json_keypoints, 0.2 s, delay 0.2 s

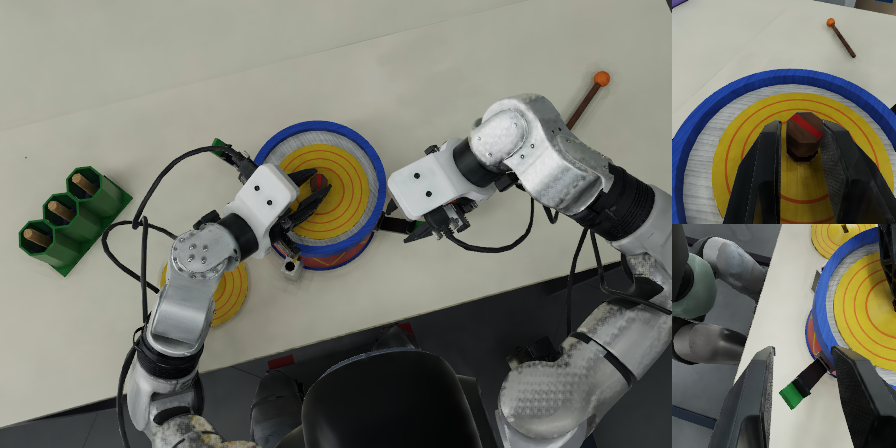R 229 -81 200, -19 61 -77, 96 28 -2, 31. L 302 -2 162, 41 -83 -38, -89 -45 1, 19. Camera 86 30 932, 21 -5 -98, -24 -97 0
{"right": {"points": [251.6, -154.9, 292.3, 204.2, -88.5, 200.7, 252.9, -74.3, 199.9]}, "left": {"points": [253.0, 97.4, 208.0, 284.4, -10.7, 162.1, 319.7, 6.9, 161.7]}}

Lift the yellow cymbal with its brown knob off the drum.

{"right": {"points": [251.6, -154.9, 292.0, 204.4, -88.4, 200.5, 252.6, -74.2, 199.8]}, "left": {"points": [253.2, 97.8, 222.6, 293.2, -6.0, 176.5, 311.1, 2.9, 176.3]}}
